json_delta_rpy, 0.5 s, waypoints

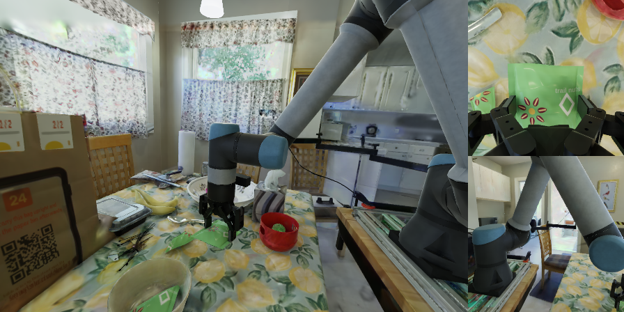R 524 -15 71, -1 0 -100, -90 43 0, 76. Camera 426 452 395, 15 -97 -21, -98 -16 7

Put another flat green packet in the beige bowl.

{"arm": {"position": {"x": 58.3, "y": 137.1, "z": 27.5}, "rotation": {"roll": 0.1, "pitch": -0.4, "yaw": -22.4}, "grip": 0.76}}
